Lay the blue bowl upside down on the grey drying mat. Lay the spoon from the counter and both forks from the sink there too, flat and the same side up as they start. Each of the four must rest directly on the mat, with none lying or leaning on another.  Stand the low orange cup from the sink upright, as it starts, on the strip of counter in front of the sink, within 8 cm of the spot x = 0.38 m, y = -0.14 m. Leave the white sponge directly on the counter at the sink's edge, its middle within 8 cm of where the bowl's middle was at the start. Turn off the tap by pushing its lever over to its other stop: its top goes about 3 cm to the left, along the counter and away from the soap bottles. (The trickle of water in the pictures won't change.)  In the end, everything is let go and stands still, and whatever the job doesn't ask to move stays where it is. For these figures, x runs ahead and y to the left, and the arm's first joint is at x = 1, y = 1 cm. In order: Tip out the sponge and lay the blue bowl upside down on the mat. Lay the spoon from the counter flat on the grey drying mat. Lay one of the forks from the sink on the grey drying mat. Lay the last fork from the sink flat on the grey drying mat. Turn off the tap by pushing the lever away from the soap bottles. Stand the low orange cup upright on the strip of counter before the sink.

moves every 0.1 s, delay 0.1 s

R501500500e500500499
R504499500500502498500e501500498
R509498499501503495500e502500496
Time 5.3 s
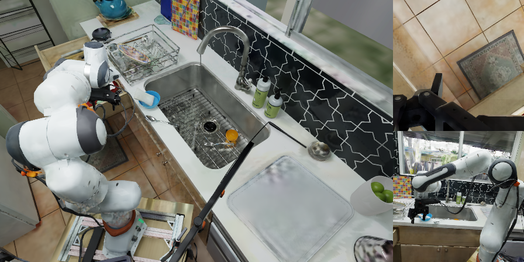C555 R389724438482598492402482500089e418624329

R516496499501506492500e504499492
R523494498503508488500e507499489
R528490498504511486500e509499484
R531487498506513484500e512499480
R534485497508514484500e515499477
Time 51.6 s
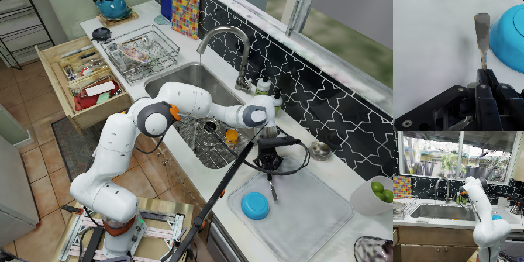C555 R581739350510564424401499486005e463659375

R521521481505500500495
R518522486505500500495
R516522490505500500495
R514522491505500501495
R513520493506500501495
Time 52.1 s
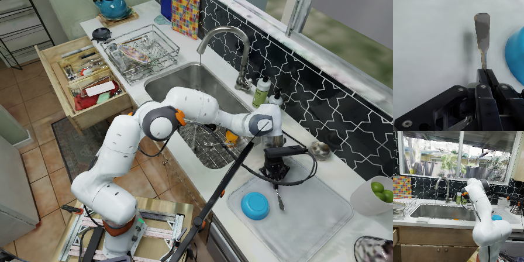C555 R586742343510563423401499487005e467661373

R512519494506500500495
R511518494506500500495
R511518495506500500495
R510518495506500500495
R510517496506500500495
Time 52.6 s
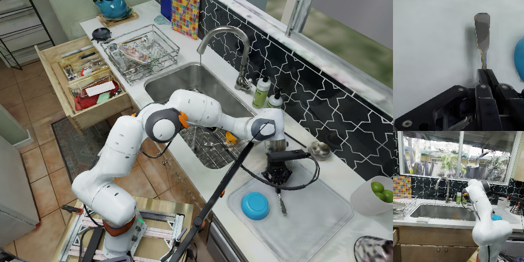C555 R588745340510564424401499487005e469662372

R508516498505500500495
R507514500505500501495
R506514501505500501495
R506513501506500500495
R505513501506500500495
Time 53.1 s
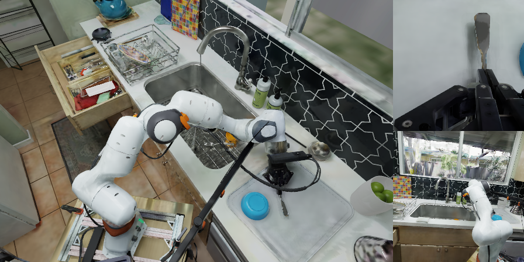C555 R589746339510564424401499486005e470663372

R504510500505500500495
R503507500503500500495
R501503501
R500503502
R499503502
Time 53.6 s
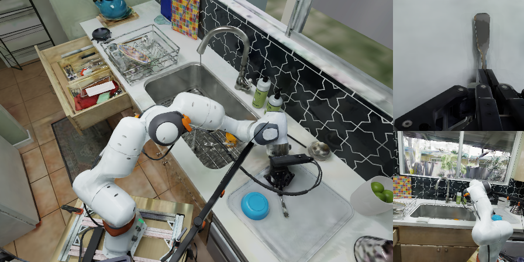C555 R591748339510567426401500487005e472663371

R498503502
R498503501
R498502501
R498502501
R498502501
R498502501
R498502501500500501521
R498502500500500500521
R498502500500500500521
R499500498500500500512
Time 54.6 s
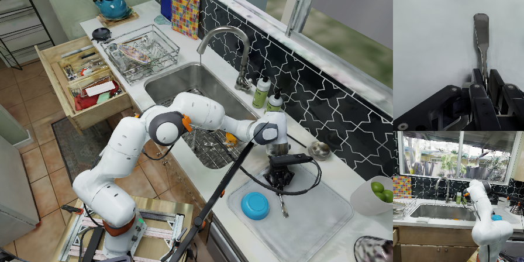C555 R590749340510567427401500486025e472663371

R499500498
R499499497
R499499497
R499499497
R499499498
R499499498
R499499497
R499499497
R498495499
R498491501
R494483508500501500500
R491476516500502500500
R484472528501505499500
R477470537501507499500
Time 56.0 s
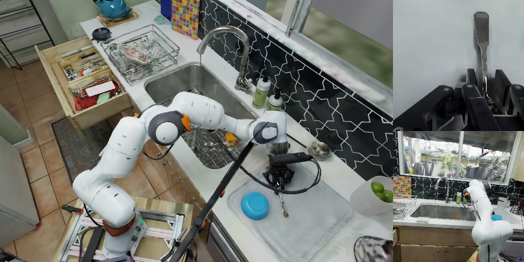C555 R590747342510568427401500486027e471663371

R477472537501509498500
R475478539501510498506
R474483540501512497506
R472487541501513497505
R478487532501511498500
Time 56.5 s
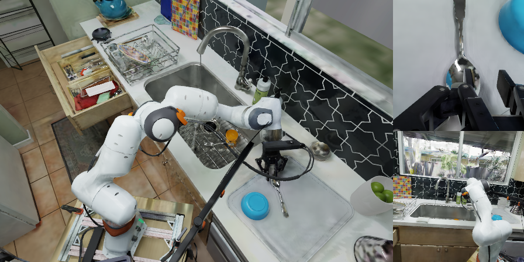C555 R582743356506570429400502493033e467661373

R478487533500511498500
R478488535500511497500
R476488540500512497500
R480489533500510497500
R480489534499511497500
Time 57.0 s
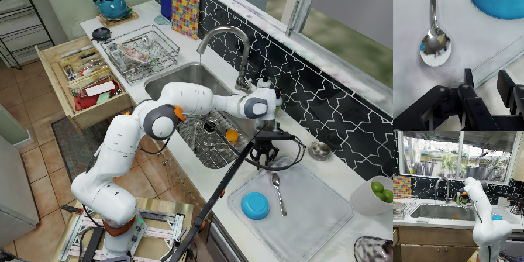C555 R574743369500573431400503504033e465662375

R479490535499512497500
R477491539499513497500
R482491533498511497505
R481491534498510497506
R480492536498511497505
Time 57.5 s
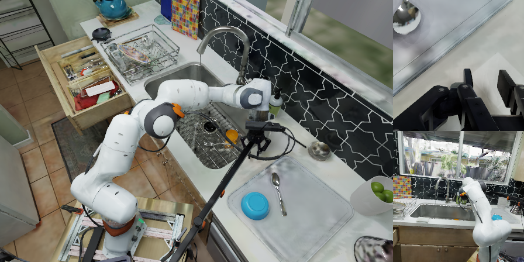C555 R565743383494575435401505515038e464664378

R477492540499512497500
R482492533498510497500
R481493534498511497500
R479494536498512496500
R477495540498513496500
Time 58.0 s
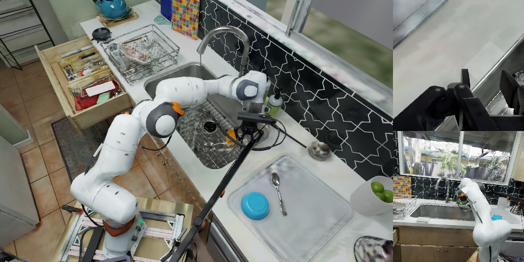C555 R559743394489577438403506525039e464667380

R476499542499516496500
R476504543500519495500
R484503530499516496500
R488510524500519495506
R490515521501522495506
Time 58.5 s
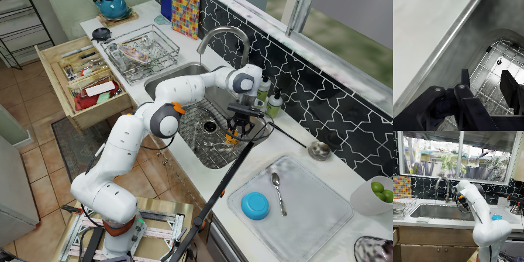C555 R550746409482581443409509541039e466672382

R489521521503526495506
R488523522503527495500
R488525522503528494500
R489526524503528493500
R489527524504528492500
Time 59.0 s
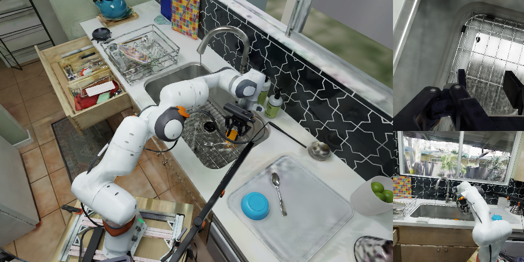C555 R546755417471585457427509567046e469675381

R488528523504528493500
R486528522504528493505
R484527522504528494505
R482525522504528494505
R480524521505528494500
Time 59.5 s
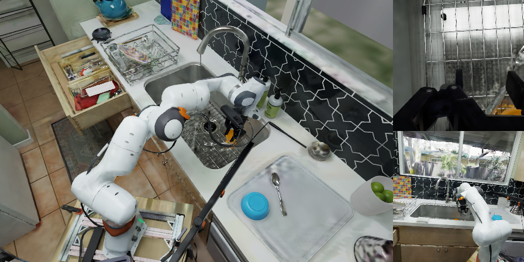C555 R544768426468591475454508588051e468675382

R479524520505528495500
R478524519505527495500
R478528517504524496506
R480530515503520497506
R482527511502516498500
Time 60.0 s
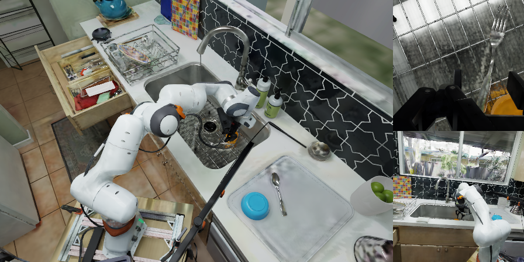C555 R540783435470595494487502599058e463673384

R485524508501512499500
R489520506501509499500
R492517505500506499500
R494515504500505499500
R495513504499504499500
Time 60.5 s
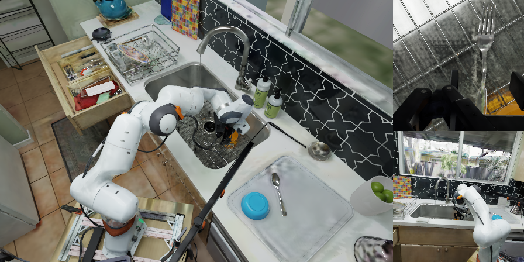C555 R536792438471596500498499600058e462673385

R496511503499503500500
R496510503499503500500
R497510503
R497510503
R497510503498502499500
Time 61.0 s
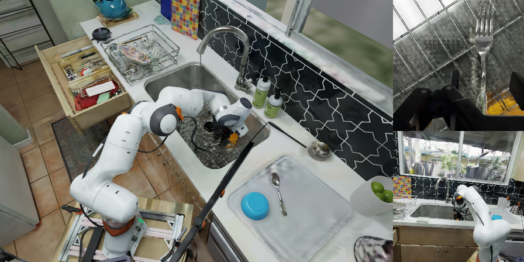C555 R535795438471596502500498600058e462674386

R498508503
R499505502
R499502502
R499501502
R499500502
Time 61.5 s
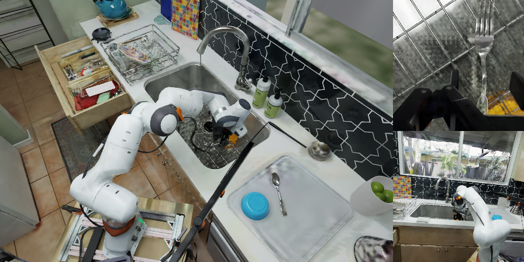C555 R535797439472596502501498600058e461675386

R499500502
hold
hold
R502500499
R502500499
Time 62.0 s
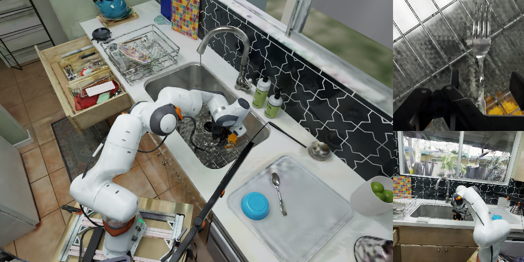C555 R534797439472596501502499600058e461675387

hold
hold
hold
R498499500
R498499499
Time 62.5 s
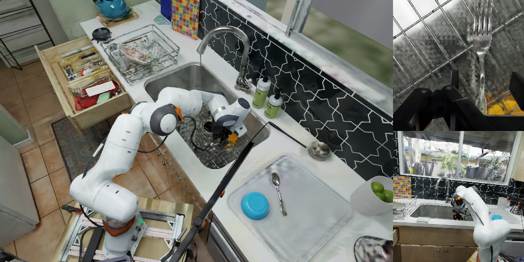C555 R535798439473596501502500600058e461676387

R498499499
hold
hold
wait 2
R500502501500500500490
R501505502500500500490
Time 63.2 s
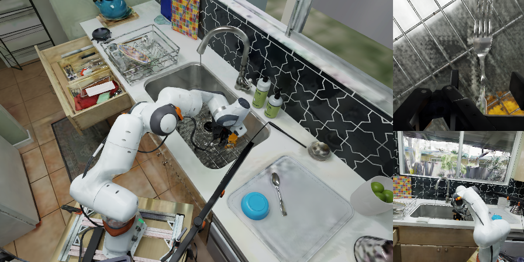C555 R535798439472596501502500600057e461676387

R501507503500500500492
R501509504500500500490
R502511505501501501490
R502511506501501501492
R502511506
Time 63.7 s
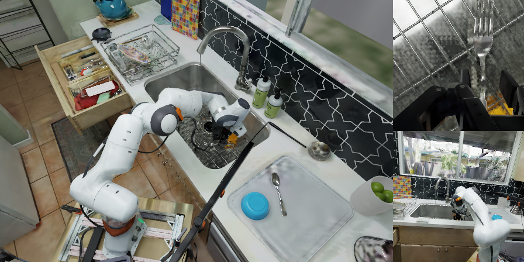C555 R535800439472596500502501600038e461678388

R501511506
R501511506
R501511505
R501511505
R502509504
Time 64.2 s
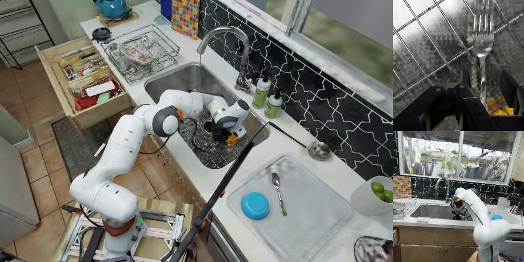C555 R535803440472596499502502600039e462680388

R502510505
R502510505
R501510504
R500500500500500500500
hold
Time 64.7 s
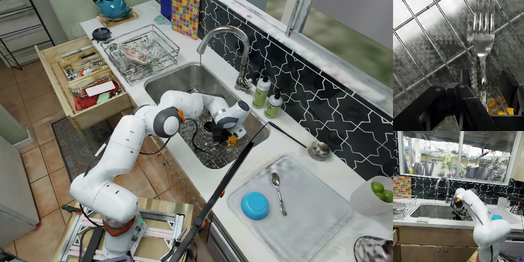C555 R535804440472596499502501600039e463681388

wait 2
R500500500500500500462
R500500500500500500462
R500500500500500500464
R500501498500500500474
R500501498500500500484
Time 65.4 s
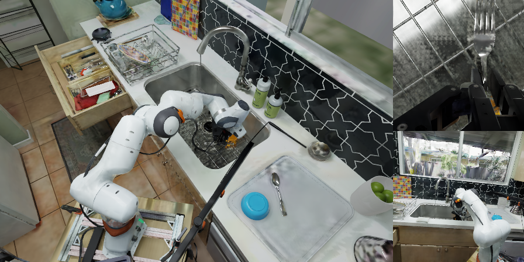C555 R535804441472596499502501600016e463681388

R500501498500500500484
R500501498500500500484
R500501498
R500501498
R499501498
